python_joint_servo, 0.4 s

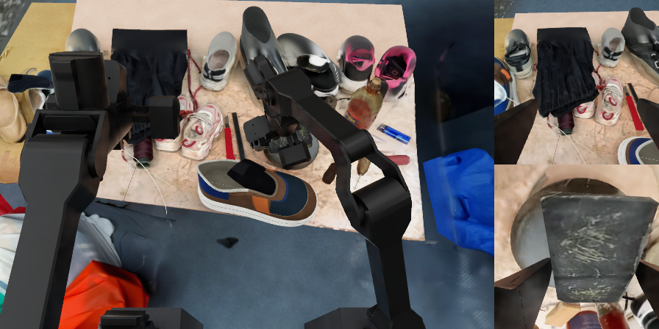R joints 26 131 108 -60 17 -79, 443 -67 52, 23 -20 -95, 95 27 17, 66. L joints 0 70 74 -43 0 1, 355 228 289, 77 0 -64, -2 -100 -2, 85. Camera -11 42 803, 45 -2 -89, 0 -100 2
right.servo_j([0.459, 2.278, 1.881, -1.053, 0.290, -1.381])
right.gripper.move(0.066)
left.servo_j([-0.007, 1.228, 1.284, -0.757, -0.004, 0.016])
left.gripper.move(0.085)

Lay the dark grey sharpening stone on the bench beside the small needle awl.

right.servo_j([0.466, 2.214, 1.795, -0.987, 0.297, -1.378])
right.gripper.move(0.056)
